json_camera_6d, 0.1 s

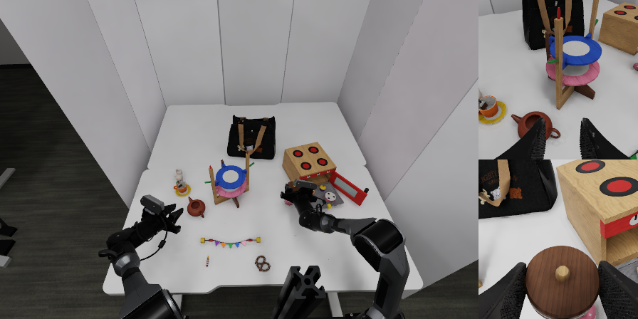R 229 118 1003, -7 -41 91, 98 15 14, 55. L -214 171 814, 47 -27 84, 86 37 -36, 26. Camera 961, -2 -68 -73
{"right": {"position": [0.229, 0.118, 1.003], "rotation": [0.196, -0.902, -0.386, 0.978, 0.152, 0.142], "gripper": 0.055}, "left": {"position": [-0.214, 0.171, 0.814], "rotation": [0.213, -0.891, -0.402, 0.858, 0.367, -0.359], "gripper": 0.026}}

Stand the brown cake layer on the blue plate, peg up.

{"right": {"position": [0.172, 0.118, 0.963], "rotation": [0.150, -0.920, -0.361, 0.940, 0.020, 0.340], "gripper": 0.045}, "left": {"position": [-0.214, 0.171, 0.814], "rotation": [0.213, -0.890, -0.402, 0.858, 0.367, -0.358], "gripper": 0.027}}
